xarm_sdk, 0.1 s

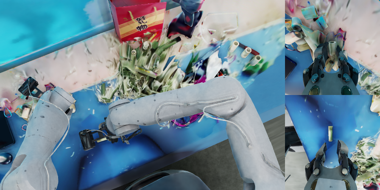R 379 71 78, 3 34 -94, 100 -7 1, 35. L 616 234 45, 43 25 -87, 50 -86 0, 23. Camera 226 -12 1148, 22 -10 -97, -40 -91 0
right.set_servo_cartesian([379.0, 70.7, 78.1, 179.4, -20.1, 86.2])
right.set_gripper_position(247)
left.set_servo_cartesian([616.0, 233.6, 45.0, 179.8, -29.9, 30.4])
left.set_gripper_position(161)

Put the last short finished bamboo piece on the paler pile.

right.set_servo_cartesian([375.1, 77.0, 76.0, 179.9, -20.0, 85.1])
right.set_gripper_position(250)
left.set_servo_cartesian([615.9, 233.7, 45.0, 179.8, -29.8, 30.4])
left.set_gripper_position(0)
